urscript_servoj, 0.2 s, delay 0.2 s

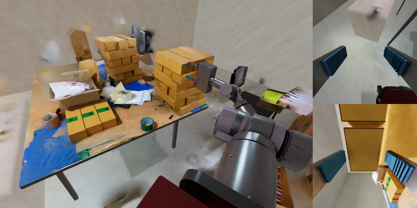R joints 92 -48 131 87 60 -28 -115, 344 -853 391, 92 -38 0, 0 0 -100, 74. L joints -78 -89 105 -100 20 43 -23, 465 379 2, 74 2 -67, 2 -100 -1, 74. Torso joints 222. Base. Head -55 35. Camera 22 -62 734, 47 -67 -58, -82 -58 0
servoj([1.6005, -0.8417, 2.2815, 1.5191, 1.0406, -0.4824, -2.0022]) # right
rq_move(0) # right
servoj([-1.3623, -1.5546, 1.8308, -1.7510, 0.3428, 0.7585, -0.4066]) # left
rq_move(0) # left
set_torso([0.222])
set_base([0.000, 0.000, 0.0000])
set_head([-0.9549, 0.6188])

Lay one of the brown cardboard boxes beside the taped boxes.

servoj([1.6168, -0.8286, 2.2666, 1.5083, 1.0326, -0.4824, -1.9920]) # right
set_base([0.000, 0.000, -0.0001])
